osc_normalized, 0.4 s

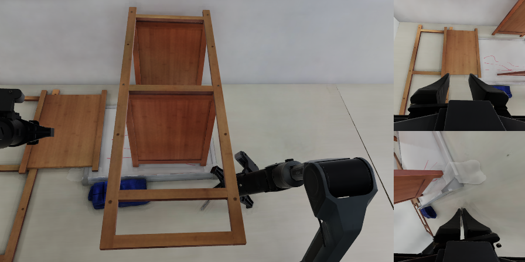R 278 -146 21, 20 58 -79, -40 -69 -61, 3. L 353 333 214, 56 0 -83, -1 -100 -1, 42. Camera -122 1 860, 59 -10 -80, -6 -99 8

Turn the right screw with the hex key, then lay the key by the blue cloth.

[0.000, 0.000, 0.000, 0.002, 0.004, -0.001, 1.00, 0.000, 0.000, 0.000, 0.000, 0.000, 0.000, 0.15]
